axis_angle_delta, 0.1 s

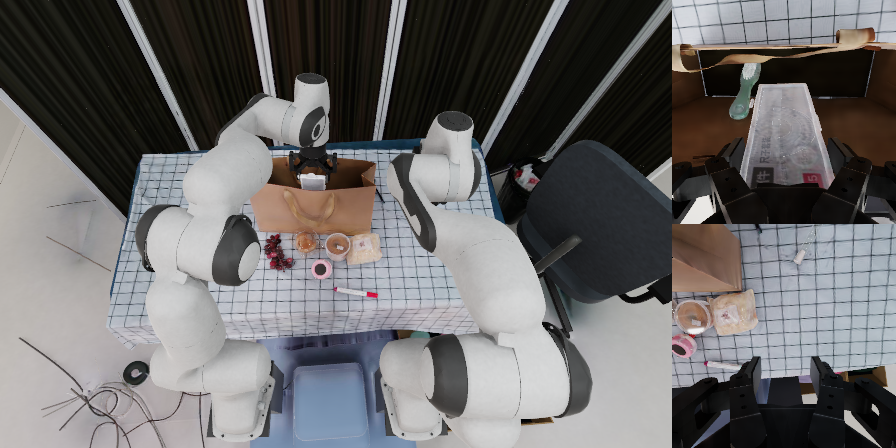R 414 -261 340, 1 -1 -100, -4 -100 1, 45. L 546 43 285, -17 3 -98, -4 -100 -2, 72. Camera -128 -19 1227, 48 -1 -88, 0 -100 0

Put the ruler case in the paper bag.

right position: 0.0 0.0 0.0; gripper: 4.5
left position: -0.1 -0.8 -4.3; rotation: -0.87 0.46 0.20 1.6; gripper: 3.2
